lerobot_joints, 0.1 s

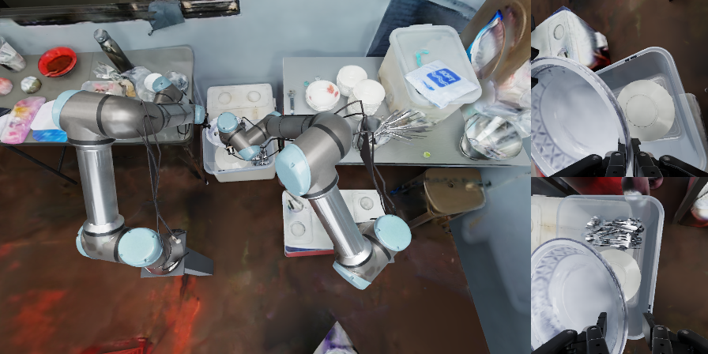R joints 129 -45 91 -151 -94 -60, 497 153 -46, 24 11 -97, -96 -15 -25, 45. L joints 77 -45 96 -140 -118 2, 627 266 -76, -12 -45 -88, 22 85 -47, 9. Camera -142 7 1076, 38 -1 -92, -6 -100 -1
{"right_j1.pos": 129.2, "right_j2.pos": -45.0, "right_j3.pos": 91.2, "right_j4.pos": -150.7, "right_j5.pos": -94.2, "right_j6.pos": -60.4, "right_grip.pos": 51, "left_j1.pos": 77.1, "left_j2.pos": -44.7, "left_j3.pos": 96.1, "left_j4.pos": -140.4, "left_j5.pos": -118.1, "left_j6.pos": 2.2, "left_grip.pos": 11}

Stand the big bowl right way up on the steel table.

{"right_j1.pos": 129.1, "right_j2.pos": -44.2, "right_j3.pos": 90.8, "right_j4.pos": -151.1, "right_j5.pos": -94.1, "right_j6.pos": -60.4, "right_grip.pos": 51, "left_j1.pos": 77.1, "left_j2.pos": -44.7, "left_j3.pos": 96.1, "left_j4.pos": -140.4, "left_j5.pos": -118.1, "left_j6.pos": 2.2, "left_grip.pos": 0}
